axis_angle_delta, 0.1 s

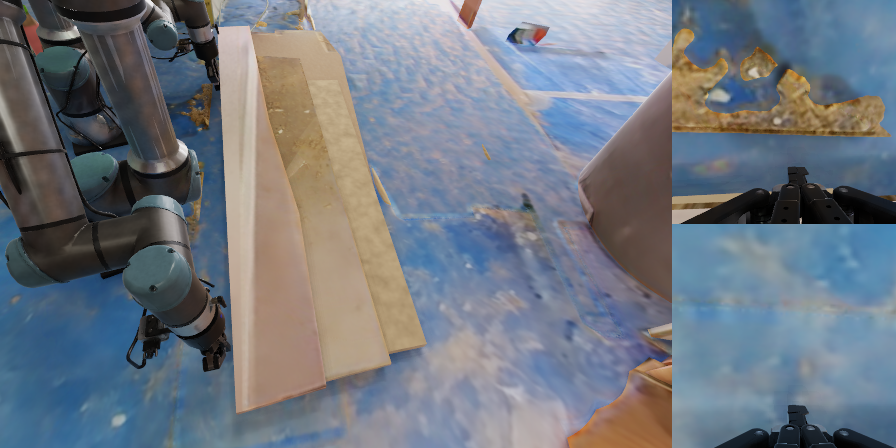R 118 -609 38, 13 -4 -99, 32 95 0, 0. L 413 295 41, 13 -4 -99, 32 95 0, 0. Camera 127 -884 755, 39 49 -78, 86 -50 11

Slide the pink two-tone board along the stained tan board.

right position: 0.3 -0.2 0.0; rotation: 0.26 0.96 -0.08 0.1; gripper: 0.0
left position: 0.0 0.0 0.0; gripper: 0.0
